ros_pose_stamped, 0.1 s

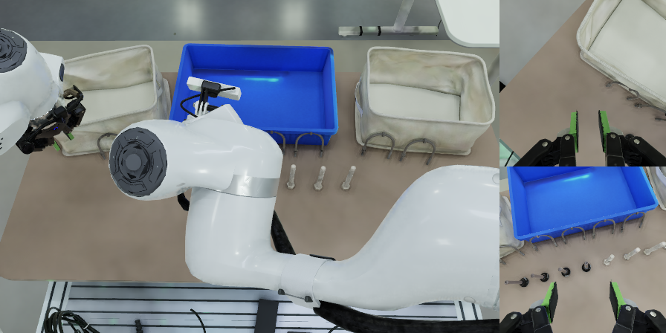R 379 76 238, 57 -14 -81, -25 -97 -1, 66. L 438 411 190, 26 26 -93, 71 -70 0, 27. Camera -1 0 853, 49 3 -87, 2 -100 -2
right_pose: {position: {x: 0.3790, y: 0.0756, z: 0.2381}, orientation: {x: 0.943, y: -0.120, z: 0.307, w: 0.036}}
right_gripper: {position: 0.0663}
left_pose: {position: {x: 0.4378, y: 0.4107, z: 0.1903}, orientation: {x: -0.907, y: -0.377, z: -0.172, w: 0.071}}
left_gripper: {position: 0.0270}

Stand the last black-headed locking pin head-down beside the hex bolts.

right_pose: {position: {x: 0.3803, y: 0.0727, z: 0.2832}, orientation: {x: 0.956, y: -0.121, z: 0.266, w: 0.034}}
right_gripper: {position: 0.0865}
left_pose: {position: {x: 0.4378, y: 0.4108, z: 0.1903}, orientation: {x: -0.907, y: -0.378, z: -0.172, w: 0.071}}
left_gripper: {position: 0.0267}
